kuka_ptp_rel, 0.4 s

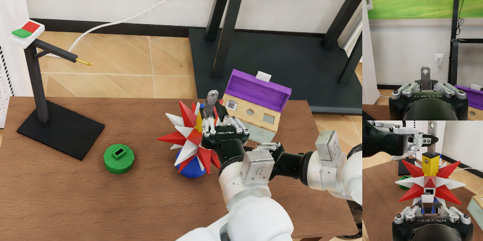R joints 2 21 -77 118 65 -4 6, 433 -87 417, 53 65 -55, 77 -63 1, 25. L joints 54 -79 31 -114 -25 23 -73, 489 -27 533, 98 5 -17, 5 -100 1, 20. Camera 3 199 1130, 58 -21 -79, -13 -98 16

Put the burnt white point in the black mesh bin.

R: PTP_REL {A1 0.00, A2 0.08, A3 0.01, A4 0.03, A5 0.04, A6 -0.05, A7 0.10}
R: GRIP(18.2)
L: GRIP(0.0)
